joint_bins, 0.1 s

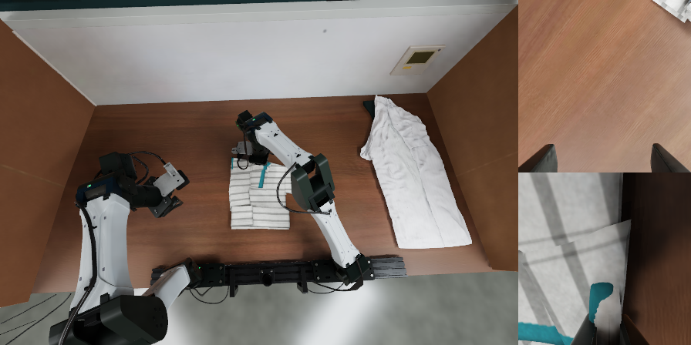R joints 32 149 133 -77 1 -44, 412 10 36, -3 -4 -100, 97 -24 -2, 12. L joints 20 76 63 -71 17 69, 235 287 178, 21 -26 -94, -76 -65 1, 50. Camera 62 26 804, 37 -1 -93, -4 -100 -1

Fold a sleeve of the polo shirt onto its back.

128 123 127 127 130 127 1 128 128 128 128 128 128 134
